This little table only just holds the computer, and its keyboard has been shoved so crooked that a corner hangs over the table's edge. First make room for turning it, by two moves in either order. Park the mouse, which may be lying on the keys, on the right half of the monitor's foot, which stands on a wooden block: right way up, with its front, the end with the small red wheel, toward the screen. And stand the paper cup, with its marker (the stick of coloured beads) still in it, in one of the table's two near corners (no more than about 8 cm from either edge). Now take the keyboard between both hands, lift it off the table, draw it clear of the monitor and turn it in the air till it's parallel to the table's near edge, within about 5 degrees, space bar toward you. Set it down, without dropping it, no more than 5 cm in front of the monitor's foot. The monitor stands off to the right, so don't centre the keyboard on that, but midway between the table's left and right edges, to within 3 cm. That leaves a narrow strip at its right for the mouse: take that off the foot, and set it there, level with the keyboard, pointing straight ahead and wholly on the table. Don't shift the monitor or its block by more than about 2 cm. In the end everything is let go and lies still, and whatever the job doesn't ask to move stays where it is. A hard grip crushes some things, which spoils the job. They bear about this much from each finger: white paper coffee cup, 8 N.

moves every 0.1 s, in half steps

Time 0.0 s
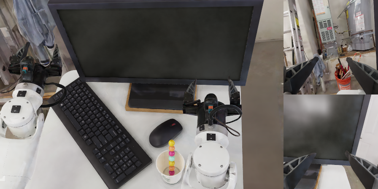C552 R524673391513506599599496487084e492679250 L402658426506497600598520495085e389674283

R496502497494494499500 L495498480496506501500
R493502491490488499500 L489498463492514503500
R492498487486482498500 L480498442489518506500
R492500485481480496500 L481500432487522506500
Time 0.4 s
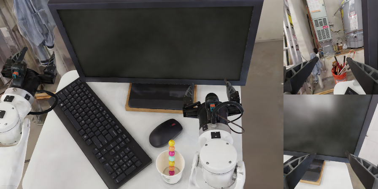C552 R521675389503516599600495498084e496679249 L401658417517504598596521482085e383674278

R494496487487484496500 L484498442491518505500
R494494489490484497500 L501506445491516505500
R490498487486482498500 L522514439487518506500
R494494489485484496500 L524514440489518506500
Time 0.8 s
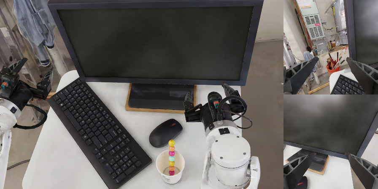C552 R519676386491527596599494511084e504679249 L403659405530513594592522467085e375674269

R495494491486484498500 L533514447491516505500
R492494489486482498500 L542522450491514505500
R492494489487482496500 L552522451490516503500
R493494491487482496500 L552524451490516503500
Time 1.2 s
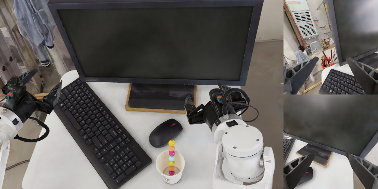C552 R517676383479538590597495525084e514676250 L412662395540520590587522456085e372674264

R490498489485480496500 L552522451490516503500
R491498491485482494500 L550524451490516503500
R491500491485482494500 L550522451490516503500
R489500491485480494500 L552522451490514503500
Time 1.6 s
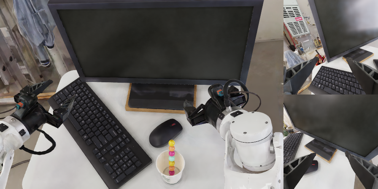C552 R514677381468549581592496539084e524672253 L422667386549527583581521446085e370673259

R493502491485482494500 L552520451492514503500
R493500493487482492500 L552522449490516503500
R491502493487480492500 L552524449491516505500
R493500493487482492500 L550522451493516505500
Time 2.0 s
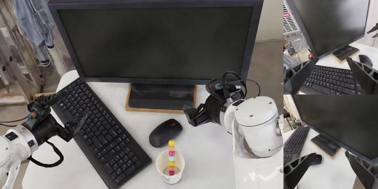C552 R512678378460558571586497552084e533666258 L432671376557533576574519436085e368673257

R493502493487482490500 L552522451490516503500
R491502493487480490500 L552522451490516503500
R493502495488482489500 L552520451490516503500
R496502497488482487500 L550522449490516503500
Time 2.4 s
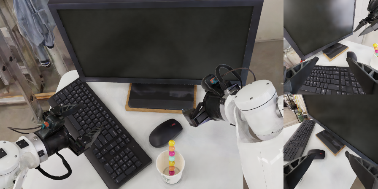C552 R510679376455568558577497563084e541659263 L443675366564539566566516427085e367672256

R493504495488482487500 L552522449490516503500
R494502497490482487500 L550522451491514505500
R494502497490482487500 L552520451492516503500
R494502497490482487500 L554518450492516503500
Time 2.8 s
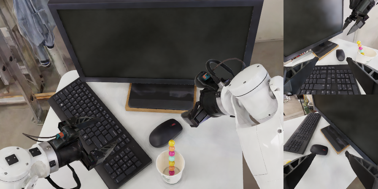C552 R508680375454576546568496573084e545653269 L453680356569545557558512419085e367672256

R494502497490482487500 L550520453492516503500
R494502497490482485500 L552516451492516503500
R496500499490480485500e517452536 L550520451491516505500
R494500499490482487500e517452534 L552518451490516503500
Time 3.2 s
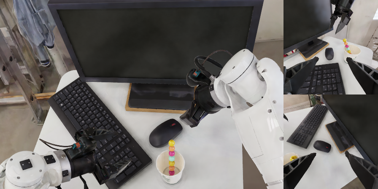C552 R506681373456583534557497582084e547646276 L463684346574550545548508413085e368672257

R498502498490484487500 L548516455492514503500
R496502497492484489500 L543518460492512503500
R496500501495486491500 L538514467494512501500
R494500501495490493500e507464521 L529512474494510501500
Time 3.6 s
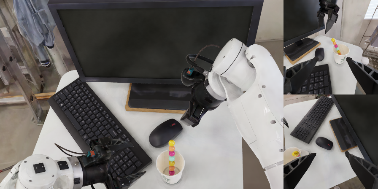C552 R504682372458588524547498588084e548640281 L471687338576553536540504409085e369673259

R496498501495492495500e510462515 L520510481496506503500
R506500499497494492500 L518508485498504502500
R502498500497496494500 L516506486498504500500
R500500500497496496500 L513506488498504500500
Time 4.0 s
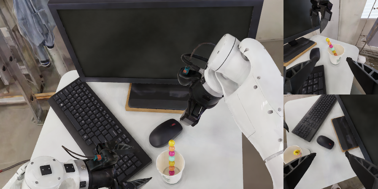C552 R504682372461590520544499590084e549635283 L475688335577554533537503407085e370673260

R498500500498496498500e507474507 L511506490
R498500500498496498500e509470507 L511506490498504500500
R506500501499496494500 L511506490496504503500
R502498502499496496500 L511506490
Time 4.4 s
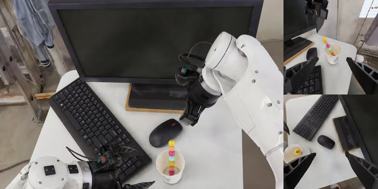C552 R504683372462591518541500591084e550632285 L477689333577556530535502406085e371674261

L507502495
hold
Re504486501
Re504486501
